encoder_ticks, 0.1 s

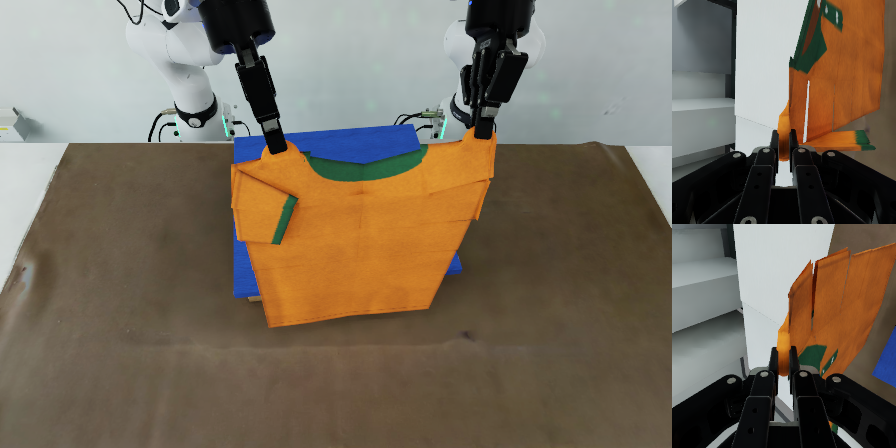R joints -14 3 40 -84 -5 132 107, 660 -95 516, 65 28 -70, -71 -8 -70, 11. L joints -18 -8 -11 -95 14 132 57, 626 162 505, 70 -10 -71, -72 -8 -69, 12. Camera 1036 -40 884, -57 3 -82, 2 100 2
1889,2087,2506,1095,1988,3552,3270,11,1847,1962,1919,964,2210,3544,2697,12

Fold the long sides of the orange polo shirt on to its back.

1870,1925,2470,943,2099,3575,3222,0,1838,1879,1902,873,2221,3547,2651,0
